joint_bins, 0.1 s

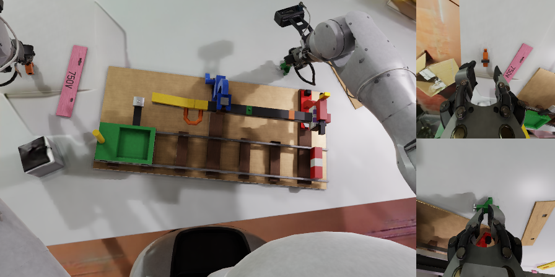R joints -28 -77 36 -44 -44 3 67, 575 -161 40, 23 9 -97, 37 -93 0, 9. L joints -9 -48 60 -48 -51 -2 -30, 536 523 85, 33 8 -94, 24 -97 0, 37. Camera 155 195 868, 23 -14 -96, -3 -99 14

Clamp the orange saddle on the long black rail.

128 129 128 125 128 129 130 0 128 128 128 128 128 128 128 76
